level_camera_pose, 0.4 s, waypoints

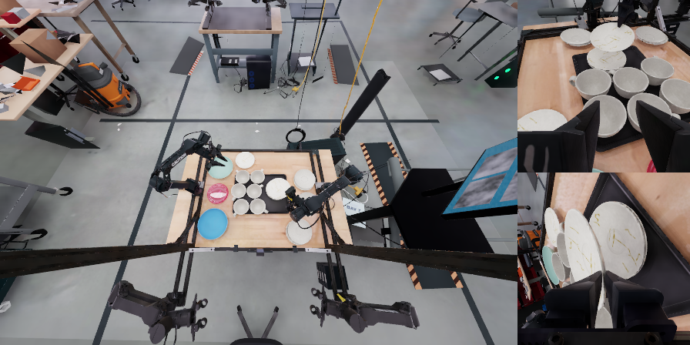R 185 923 255, -47 66 59, 43 75 -50, 4. L -218 815 432, 84 47 -28, -30 -2 -95, 32. Camera 1055, 0 91 41, 100 0 0
R546731314453566559543575450004 L446704358584547472470498405032

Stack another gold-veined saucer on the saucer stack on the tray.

R546735315454567558543575449000
